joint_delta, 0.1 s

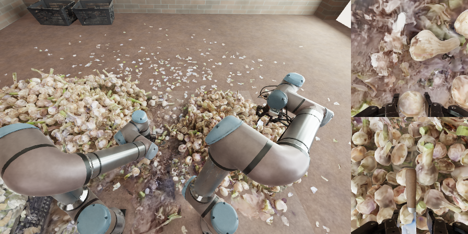R joints 43 -79 89 -99 -90 -12, 479 -595 237, -1 0 -100, 57 82 0, 45. L joints 54 -83 127 -133 -90 -55, 429 117 46, 0 0 -100, -34 94 0, 41. Camera -67 -54 964, 63 -2 -78, -2 -100 1

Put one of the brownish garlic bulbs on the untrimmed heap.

R500500500500500500499 L505501492506501505460
